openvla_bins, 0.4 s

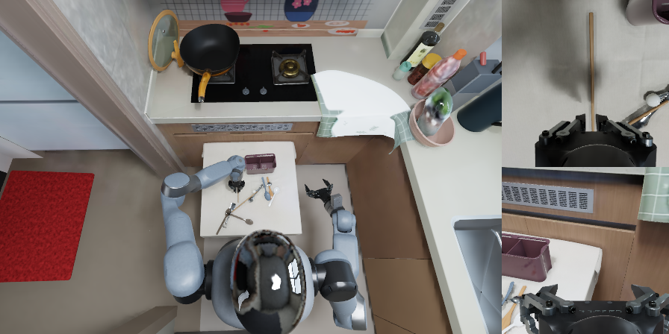R 343 80 1270, -25 -55 80, 96 -27 11, 103. L -83 152 1403, -2 56 83, 100 2 1, 15. Camera 1416, 1 -35 -94

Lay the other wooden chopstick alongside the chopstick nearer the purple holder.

128 128 128 128 128 128 255 146 144 92 141 149 177 67
